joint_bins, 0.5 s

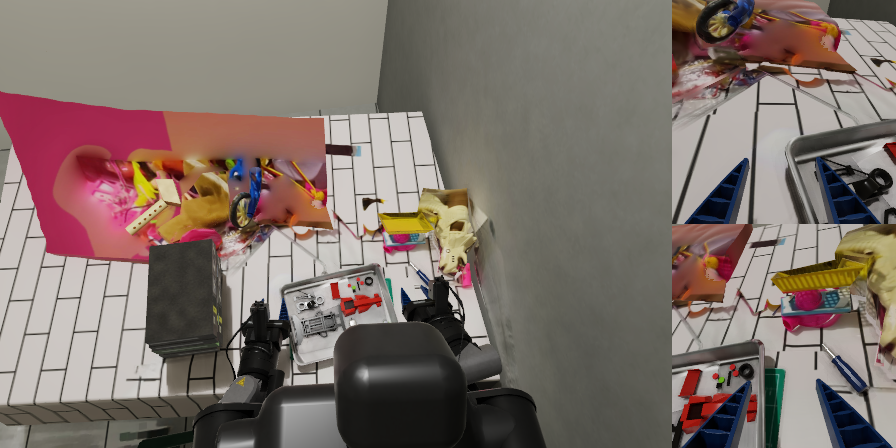R joints 22 -18 11 -134 167 -45 101, 354 -168 134, 80 23 -56, 14 -97 -21, 52. L joints 21 32 -30 -117 -54 25 9, 353 202 87, 92 -10 -38, -7 -99 10, 51. Camera 8 44 1285, 43 -2 -90, -5 -100 0

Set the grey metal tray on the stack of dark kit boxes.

136 120 134 140 113 150 126 96 108 144 113 114 186 168 147 96
